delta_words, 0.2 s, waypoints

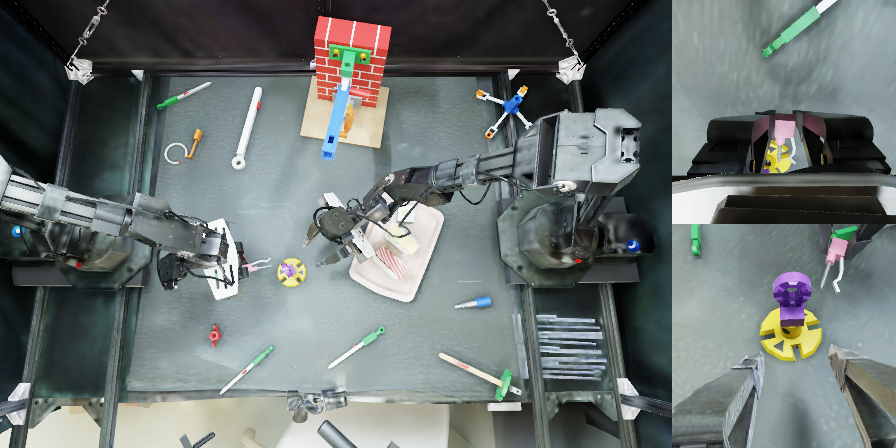R -36 814 133, -72 50 -48, -55 -1 83, 41. L -179 838 103, 16 98 -9, -26 13 96, 14. Camera 877, 1 97 23, 100 -1 0

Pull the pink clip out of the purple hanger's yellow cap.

R up 5 away 1 tipaway 0 open 2 L left 6 up 14 near 8 tipnear 3 ccw 25 tipleft 6 close 14
